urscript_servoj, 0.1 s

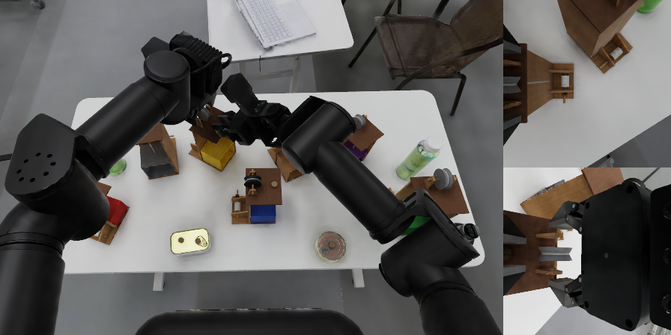R joints -48 -13 49 -78 -30 45 20, 592 76 199, 42 69 -59, 85 -53 0, 23. L joints -79 11 -87 -43 163 -2 82, 622 127 209, 7 12 -99, 85 -52 0, 62. Camera 147 -11 875, 43 2 -90, 0 -100 -2
servoj([-0.8436, -0.2299, 0.8596, -1.3536, -0.5233, 0.7847, 0.3507]) # right
rq_move(201) # right
servoj([-1.3812, 0.1972, -1.5154, -0.7516, 2.8466, -0.0294, 1.4374]) # left
rq_move(107) # left

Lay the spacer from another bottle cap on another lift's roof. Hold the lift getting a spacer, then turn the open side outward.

servoj([-0.8475, -0.2318, 0.8585, -1.3555, -0.5261, 0.7874, 0.3527]) # right
rq_move(196) # right
rq_move(206) # left
